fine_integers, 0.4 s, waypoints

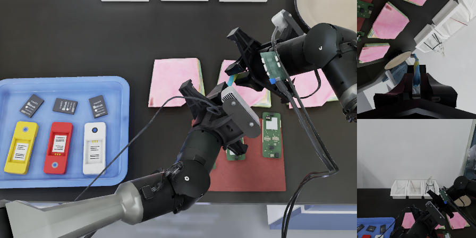R 364 -109 197, 25 50 -83, 52 65 55, 11. L 312 -83 215, 85 -36 -38, 52 64 56, 11. Camera 5 -2 854, 38 1 -93, 0 -100 -1
36432,-10897,19652,9180,27823,8840,1106,31166,-8267,21454,9919,17015,1712,1069

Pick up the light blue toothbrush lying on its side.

36454,-10860,19707,9163,27844,8845,3396,31129,-8273,21385,9954,17026,1692,0
